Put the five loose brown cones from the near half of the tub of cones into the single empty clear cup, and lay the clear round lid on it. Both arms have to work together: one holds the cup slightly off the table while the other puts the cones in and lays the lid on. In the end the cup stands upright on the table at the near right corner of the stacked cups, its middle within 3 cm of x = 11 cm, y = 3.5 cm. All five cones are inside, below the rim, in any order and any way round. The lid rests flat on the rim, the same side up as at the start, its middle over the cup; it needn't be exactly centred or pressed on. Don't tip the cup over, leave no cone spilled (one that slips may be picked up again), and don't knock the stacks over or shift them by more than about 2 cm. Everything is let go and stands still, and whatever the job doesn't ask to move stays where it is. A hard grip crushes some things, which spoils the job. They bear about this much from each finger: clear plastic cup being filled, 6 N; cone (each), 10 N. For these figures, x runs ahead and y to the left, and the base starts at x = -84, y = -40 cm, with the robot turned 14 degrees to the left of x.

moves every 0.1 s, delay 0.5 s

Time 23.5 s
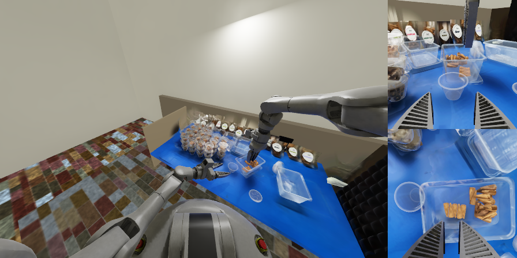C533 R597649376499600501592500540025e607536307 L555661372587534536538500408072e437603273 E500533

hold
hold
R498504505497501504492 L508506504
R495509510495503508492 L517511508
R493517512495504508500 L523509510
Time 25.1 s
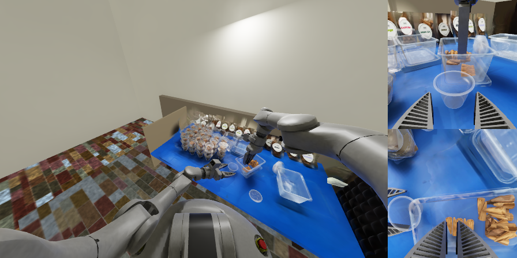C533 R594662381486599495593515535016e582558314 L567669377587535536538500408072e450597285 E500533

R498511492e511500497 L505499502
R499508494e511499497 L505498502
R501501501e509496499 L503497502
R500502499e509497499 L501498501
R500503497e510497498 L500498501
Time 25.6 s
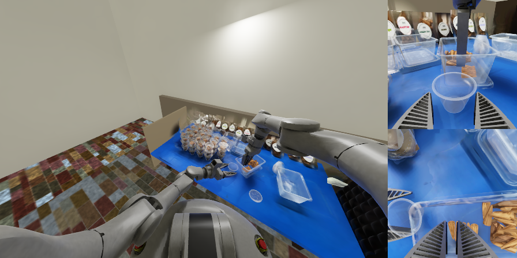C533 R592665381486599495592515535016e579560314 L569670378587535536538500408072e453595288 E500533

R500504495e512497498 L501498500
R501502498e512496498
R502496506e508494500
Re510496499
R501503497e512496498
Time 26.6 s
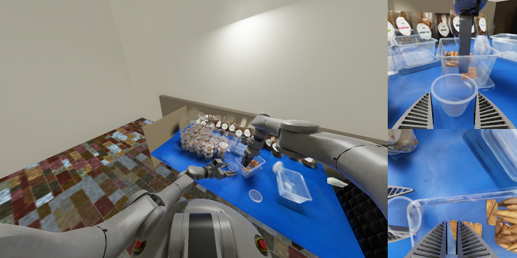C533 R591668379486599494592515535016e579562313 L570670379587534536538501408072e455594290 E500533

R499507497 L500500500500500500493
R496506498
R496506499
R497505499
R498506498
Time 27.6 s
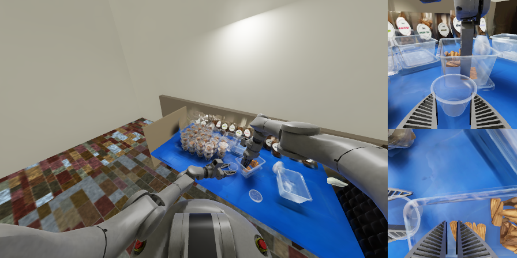C533 R590671378487599494593514534016e580563313 L570670379587534536538501408057e455594290 E500533

hold
hold
hold
hold
R501490501 L498495499
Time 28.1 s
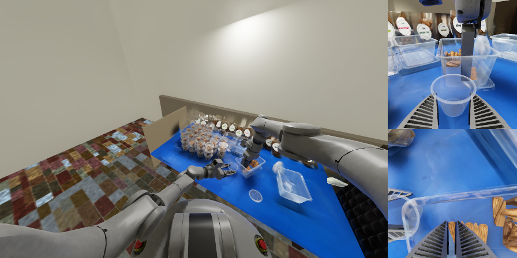C533 R590672378486599494593515533011e580563312 L570670379587534536538501408054e455594290 E500533

R502480501 L496490498
R505468503502500496500e548477494 L489493495499501500500
R509461504504501493500 L485497492
R509466503503501494500 L487499494499501500500
R506468501503501494500 L487499493499502500500
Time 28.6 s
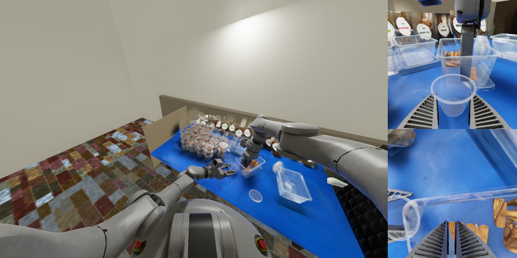C533 R590672377486599494593515534011e581563312 L571669379587534536538501408054e454594289 E500533

R502464502504500493500 L485497493
R505467507505500494500e518465500 L488499495
R493472508504500496500e509473502 L494502496
R479479506503500498500 L498502498
R468483504 L499501500
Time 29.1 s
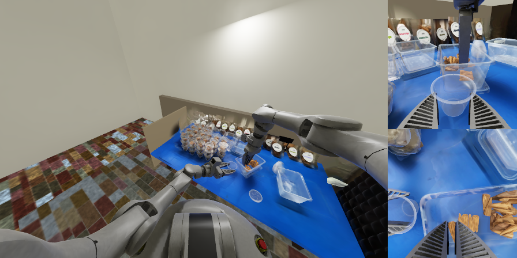C533 R590659377494600496594507535011e596554310 L566664376588533534535502406054e448598284 E500533

R465489499 L498502500
R467491498
R467492498
R468493499e492487506
R471493501e493483506
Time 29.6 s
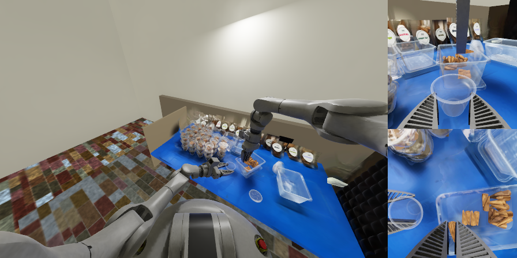C533 R585649377500600501594500534011e600544310 L564663375588533534535502406054e445599282 E500533

R482490508
R487497506
R489505502
R488506501e495492504
R493508500e496491503
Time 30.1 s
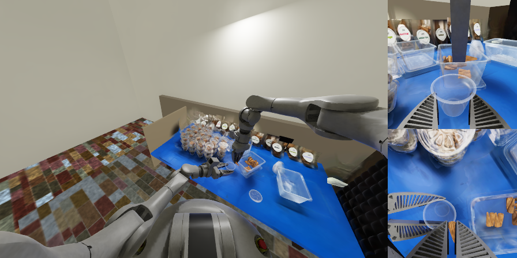C533 R569648374500600499594500535011e598542312 L564663375588533534535501406054e445599281 E500533

R494502507
R496502505
R499504503
R500506502
R500506501e497494502
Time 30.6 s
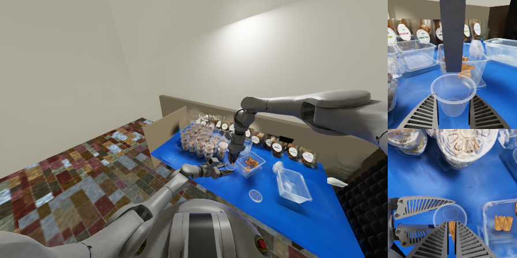C533 R564650374501600500594499535011e596540314 L563664375588533534535501406054e445599281 E500533

R499506501e497492502
R495499506
R496497505
R498498503
R498498503
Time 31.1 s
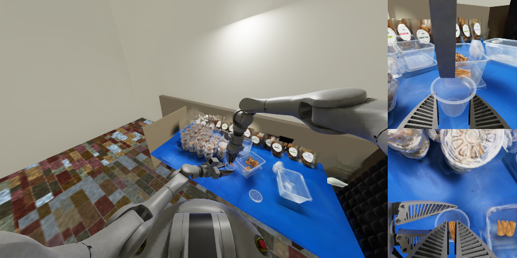C533 R564654373501600500594499535011e595539314 L563664375588533534535501406054e445599281 E500533

R499497503
R499497503
R500498502
hold
hold
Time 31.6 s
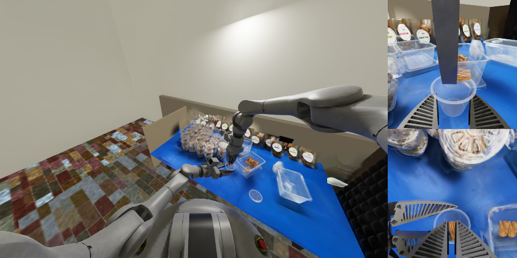C533 R563654374500600501594500535011e595538314 L563664375588533534535501406054e445599282 E500533

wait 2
R500507501
R501514501
R501520499
R501522498
R500514498499500500508
R500507497499500500508
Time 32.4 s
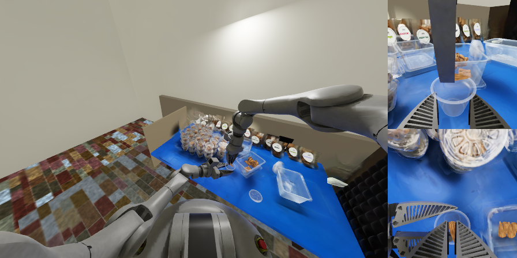C533 R562653375500600501594500535011e594538315 L563664375588533534535501406054e445599282 E500533

R501503498499500500506
R501503497
R501502497
R501502497
R502489498
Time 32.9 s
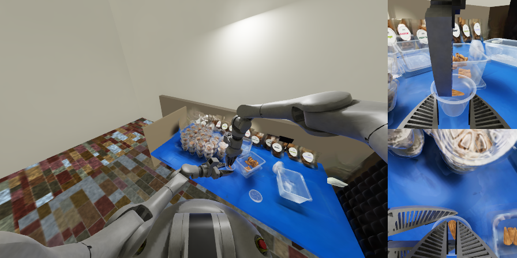C533 R562659376499600501594500535015e593541315 L563664375588533534535501406054e445599282 E500533

R502475499
R511472501501498500500e510476498
R519477503501496500500e512477496
R528485505501495500500
R533492503501494501500
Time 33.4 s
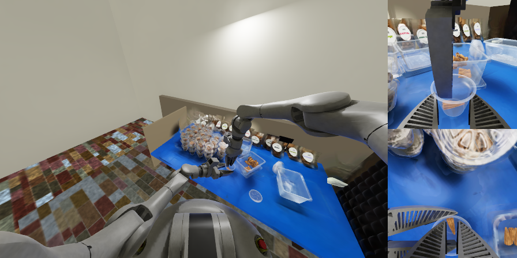C533 R562660376499600501594500535018e593541315 L563664375588534534535501406054e445599282 E500533

R535497499500495501500
R534497499500495501500
R535497501500494501500
R534497502500494501500
R533498502501494501500
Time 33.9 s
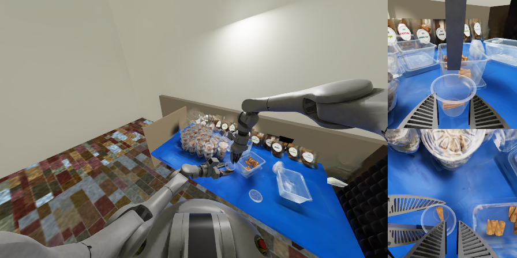C533 R571651375500600501591499541018e598534313 L563664375588534534535501406054e445599282 E500533

R534499502501493501500
R526499502501495501500
R515507504
R511517503501499500500
R506525499
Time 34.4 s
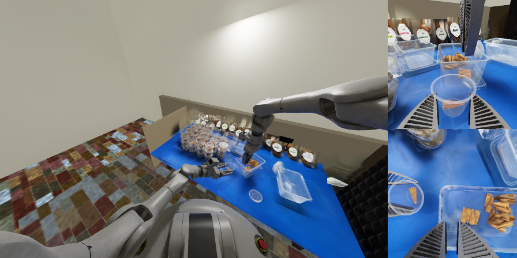C533 R590652374500600500586500551018e605532309 L563664375588534534535501406054e445599282 E500533

R499525497
R496521498
R495515499
R495512500
R494509500
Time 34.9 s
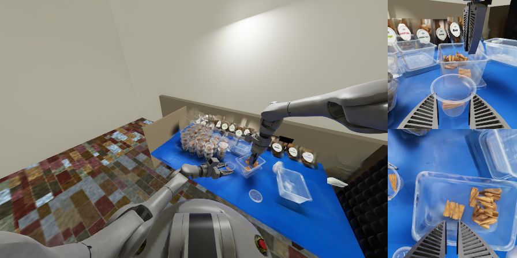C533 R601656375500600501583500556018e608533306 L563664375588534534535501406054e445599282 E500533

R494508500
R495506500
R495505500
R495505500
R495505500
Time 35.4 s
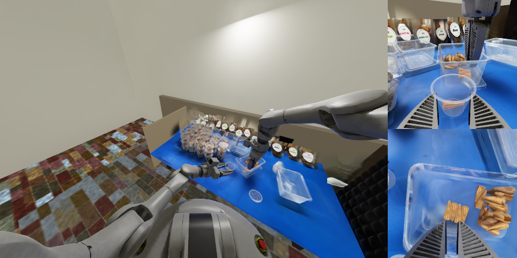C533 R600664373500600500583499556018e607538307 L563664375588534534535501406054e445599282 E500533

R495504500
R496502501
R496501501
R497500501
R497500502
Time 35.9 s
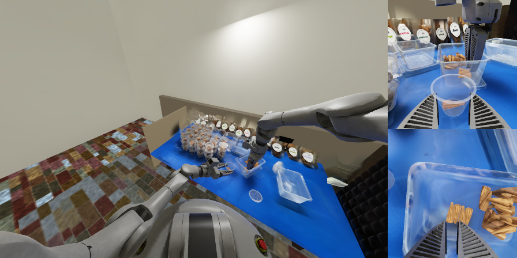C533 R599668373500600500583499556018e607540307 L563664375588533534535501406054e445599282 E500533

R497500502
R497500501
R498500501
hold
hold
hold
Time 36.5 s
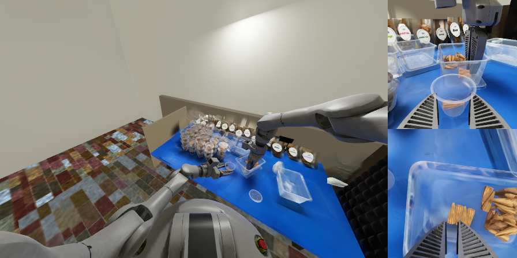C533 R598668373500600500583499556018e606540307 L563664375588533534535501406054e445599282 E500533

R497502501499500502500
R494504502498501504500
R496505501
R498506499
R498506498
R498506499
R498506499
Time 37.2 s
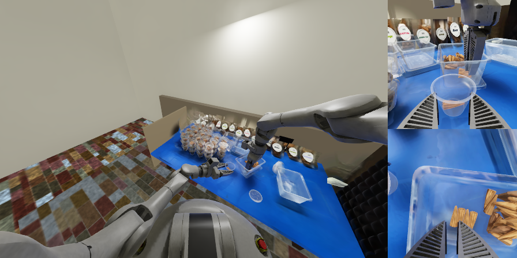C533 R596669374496600499583503555018e606541307 L563664375588533534535501406054e445599281 E500533

R498507499
R499506499500499500491
R499506498500499500491
R498503497
R498502497
